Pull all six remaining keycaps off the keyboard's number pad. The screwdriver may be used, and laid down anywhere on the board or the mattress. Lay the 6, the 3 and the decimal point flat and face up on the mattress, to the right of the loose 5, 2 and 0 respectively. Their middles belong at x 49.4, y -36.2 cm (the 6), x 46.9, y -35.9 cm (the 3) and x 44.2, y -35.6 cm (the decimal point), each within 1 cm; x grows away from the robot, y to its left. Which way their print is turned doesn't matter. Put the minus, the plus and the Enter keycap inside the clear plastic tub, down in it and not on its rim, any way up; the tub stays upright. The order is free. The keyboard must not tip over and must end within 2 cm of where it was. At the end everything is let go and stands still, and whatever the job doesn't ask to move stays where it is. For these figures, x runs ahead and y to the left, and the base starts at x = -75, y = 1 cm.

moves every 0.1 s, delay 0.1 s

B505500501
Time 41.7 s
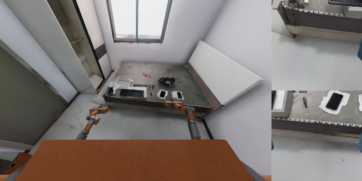C547 R595696379500569572600502498088e599655248 L403703368502567574600498499088e395657234 E500547

R504502498 L499501498 B510499500
R504502498 L499501498 B515498499
R502502499 B518498498
B519497498
B519497499
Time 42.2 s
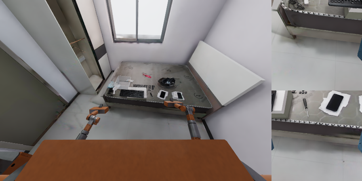C547 R599693383500569572600502499088e603652252 L407700370502567574600498500088e400654236 E500547

B519497498
B518497498
B518497498
B518497498
B519497498
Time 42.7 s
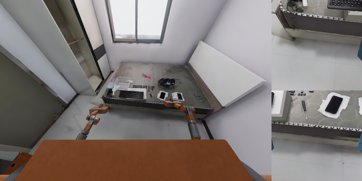C547 R599692383501569572600502497088e602651252 L407699372503567574600498499088e399653239 E500547

B519497498
B519497498
B519497498
B518497498
B518497498
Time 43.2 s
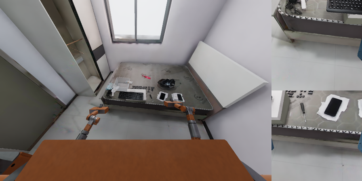C547 R603693381500569572600502498088e607652249 L412700368502567574600498499088e404654235 E500547

B518497498
B519497498
B519497498
B519497498
B519497498
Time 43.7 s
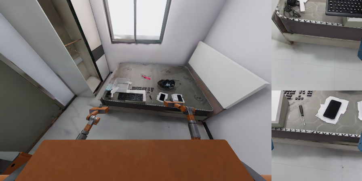C547 R598692386500569572600502498088e602651255 L406699373502567574600498500088e399654239 E500547

B518497498
B518497498
B518497498
B519497498
B519497498
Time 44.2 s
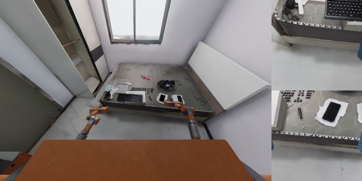C547 R598692387499569572600502499088e604651255 L407699372501567574600498500088e401653239 E500547

B519497498
B519497498
B519497498
B519497498
B518497498
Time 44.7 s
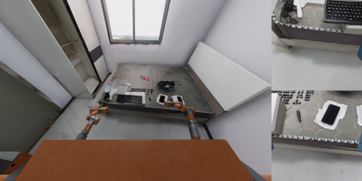C546 R597692385499569572600502499088e602651253 L405699370501567574600498501088e399654236 E500547

B518497498
B518497498
B519497498
B519497498
B519497498
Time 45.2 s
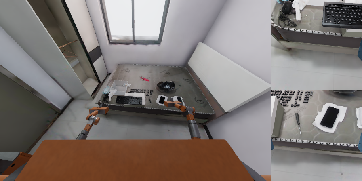C547 R596693390499569572600502500088e603652258 L405700373500567574600498501088e400654239 E500547

B519497498
B518497498
B518497498
B518497498
B519497498
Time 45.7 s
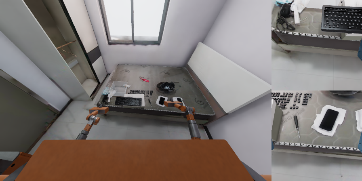C547 R599693384501569572600502497088e601652252 L407701373503567574600498498088e398655240 E500547

B519497498
B519497498
B519497498
B518497498
B518497498
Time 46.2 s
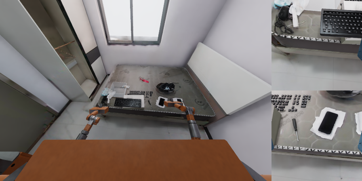C547 R601692381501569572600502497088e603651249 L409699371503567574600498498088e400653237 E500547

B518497498
B519497498
B519497498
B519497498
B519497498
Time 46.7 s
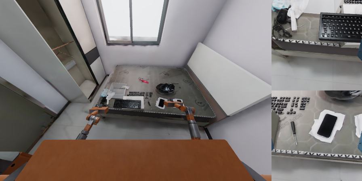C547 R596692385500569572600502498088e601651253 L405699372502567574600498500088e398653238 E500547

B519497498
B519497498
B519497498
B518497498
B518497498
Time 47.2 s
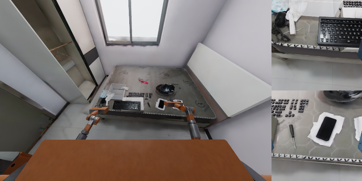C547 R599691387499569572600502499088e604650255 L407698372501567574600498500088e401652239 E500547

B518497498
B519497498
B519497498
B519497498
B519497498
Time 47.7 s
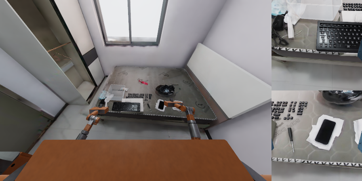C546 R594688386500569572600502498088e598647254 L402695373502567574600498499088e395649240 E500547

B518497498
B518497498
B518497498
B519497498
B519497498
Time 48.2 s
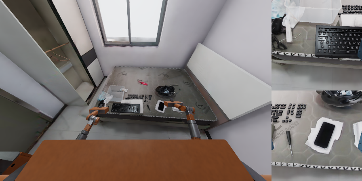C547 R597689386500569572600502499088e602648254 L406696372502567574600498500088e399650239 E500547

B519497498
B519497498
B519497498
B519497498
B519497498
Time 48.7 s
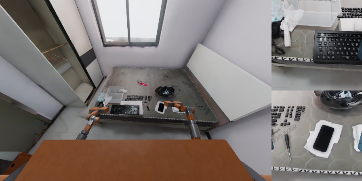C547 R599691385500569572600502498088e603651253 L408699372502567574600498500088e400653238 E500547

B518497498
B518497498
B518497498
B519497498
B519497498
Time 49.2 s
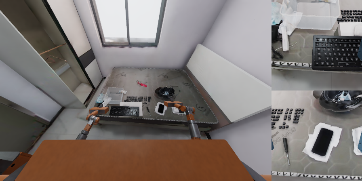C547 R597692385500569572600502499088e602651254 L405699372502567574600498500088e399653238 E500547

B519497498
B519497499
B519497498
B518497498
B518497498
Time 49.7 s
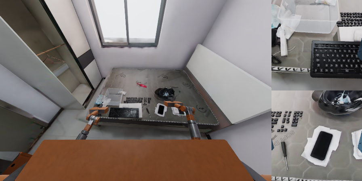C547 R600691389499569572600502500088e606650258 L409699374501567574600498501088e403653241 E500547

B518497498
B519497498
B519497498
B519497498
B519497498
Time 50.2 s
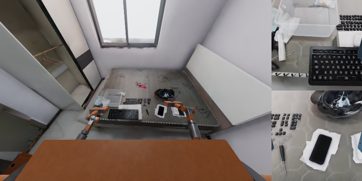C546 R599691386500569572600502499088e604650255 L408698372501567574600498500088e401652239 E500547

B519497498
B519497498
B519497498
B518497498
B518497498
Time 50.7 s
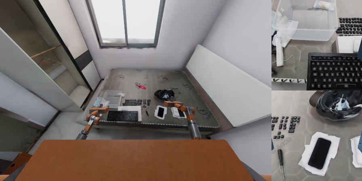C547 R599692386500569572600502498088e602651254 L407699374502567574600498499088e399653240 E500547

B518497498
B519497498
B519497498
B519497498
B519497498
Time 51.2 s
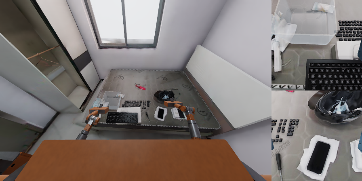C547 R599692383500569572600502498088e602651251 L407699371502567574600498499088e399653237 E500547

B519497498
B519497498
B518497498
B518497498
B518497498
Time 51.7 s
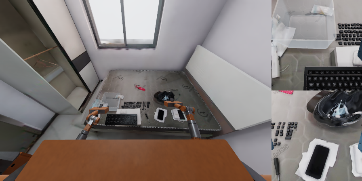C547 R596691384501569572600502497088e598650253 L404698374503567574600498498088e395652241 E500547

B519497498
B519497498
B519497498
B519497498
B518498498
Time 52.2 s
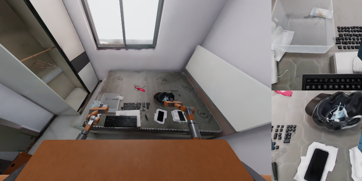C547 R599688385499569572600502500088e605647254 L408695370501567574600498501088e402649236 E500547

B518498498
B518497498
B519497498
B519497498
B519497498
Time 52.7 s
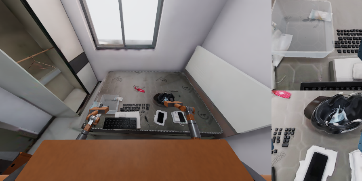C547 R598692384500569572600502498088e602651253 L407699372502567574600498499088e399653239 E500547

B519497498
B519497498
B519497498
B519497498
B518497498
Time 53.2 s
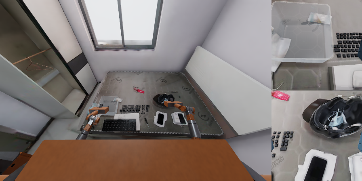C547 R598692388500569572600502499088e603651256 L407699373501567574600498500088e400654240 E500547

B518497498
B518497498
B519497498
B519497498
B519497498
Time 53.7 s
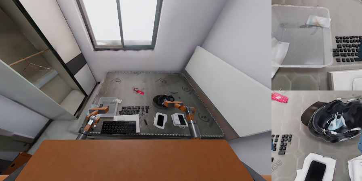C546 R598692386500569572600502499088e602651255 L406699373502567574600498500088e399653239 E500547

B519497498
B514498499
B509498499
hold
hold
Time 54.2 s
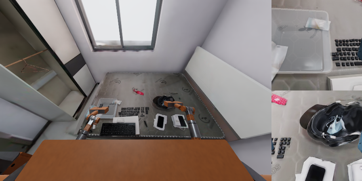C547 R598692385500569572600502498088e602651254 L406699373502567574600498499088e399653239 E500547

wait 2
L508505499499500499500e502500502
L529519497495501495500e508501508
L557536494489502491500e514501516
L581546489485502490500e521500523
L599550481483503489500e526499528
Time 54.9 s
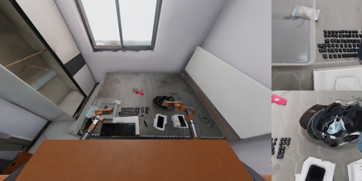C547 R600695383500569572600502498088e603654252 L425713369509575566599489499088e405656243 E500547

L606551470481504491500e530497531
L607546462479504494500e534494535
L599539457480504499500e536491537
L582531456483504504500e535488536
L563523460486503507500e534486533
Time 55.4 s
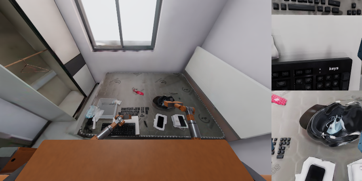C547 R600695383500569572600502498088e603654252 L478738349520592533598479500088e421653259 E500547

L544517467490502510500e533484530
L526511477494501511500e528485525
L516506485497500510500e524486520
L508502494499500508500e518489515
L503500498500500505500e511493509
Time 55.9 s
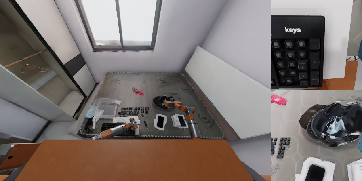C547 R600695383500569572600502498088e603654252 L495746334503598519600497501088e436646273 E500547

Le504497503
hold
hold
hold
hold
L500505500500500500460
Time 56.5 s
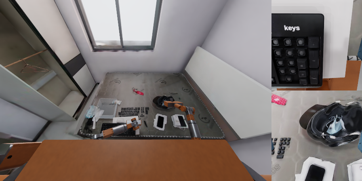C547 R600695383500569572600502498088e603654252 L496746334500598519600500501088e438644275 E500547

L499508500500500500460
L499508500500500500460
L499508500500500500460e511498494
L500506501500500500471e513498494
L500507498499499500483
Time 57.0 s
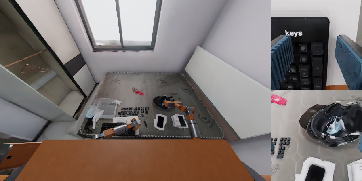C547 R600695383500569572600502498088e603654252 L495750335500598520600500501036e441643274 E500547

L501506499499500500494
L500505500
L500504501
L499504500
L500504500
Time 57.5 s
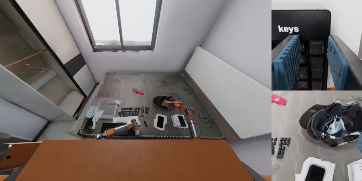C547 R600695383500569572600502498088e603654252 L495753334500598518600500501026e444642275 E500547

L500504500
L500503500
L500503500
L500504500
L499504501
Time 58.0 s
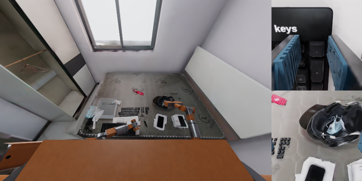C547 R600695383500569572600502498088e603654252 L495755334500598518600500501026e445641276 E500547

L499504501
L500504500
L500503500
hold
hold
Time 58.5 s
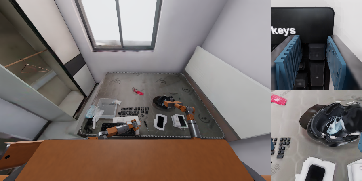C547 R600695383500569572600502498088e603654252 L495756334499598518600501500024e447640277 E500547

hold
hold
L500500500500499500475
L500500500500499500475
L500500500500500500485
L500500500500500500485
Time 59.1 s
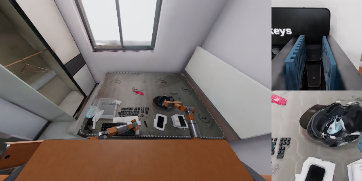C547 R600695383500569572600502498088e603654252 L496756334500598519600499501016e446640277 E500547

L500500500500500500485
L500500500500500498490
L500499500500501495490
L498499499500501493490
L499499499500501491490
L499499499500502490490
L498499499501502490490
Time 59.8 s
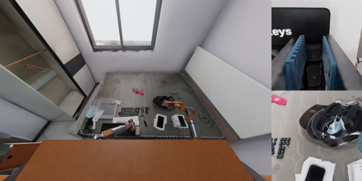C547 R600695383500569572600502498088e603654252 L496756334512598518599488499016e438645273 E500547

L498499499501502490490
L498499499500502490490
L498499500500502490490
L497499500500502490490
L498493499500501494490
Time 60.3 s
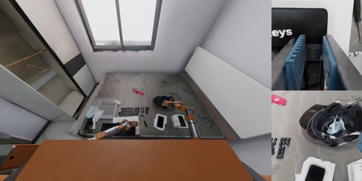C547 R600695383500569572600502498088e603654252 L496755334531593518595469495016e426649269 E500547

L499488498
L500486498
L500485498
L501485498
L501485498
